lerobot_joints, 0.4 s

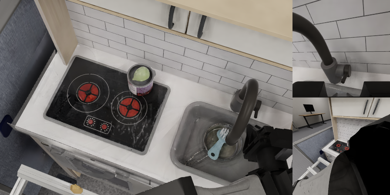R joints -52 140 98 -2 -66 -27, 443 -332 38, 90 33 -27, 27 -93 -24, 16. Camera 109 -189 842, 37 14 -92, 35 -94 0
{"j1.pos": -52.3, "j2.pos": 139.8, "j3.pos": 98.2, "j4.pos": -1.9, "j5.pos": -66.4, "j6.pos": -26.7, "grip.pos": 22}

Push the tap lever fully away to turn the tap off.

{"j1.pos": -52.2, "j2.pos": 138.6, "j3.pos": 98.3, "j4.pos": -2.1, "j5.pos": -66.7, "j6.pos": -26.9, "grip.pos": 21}
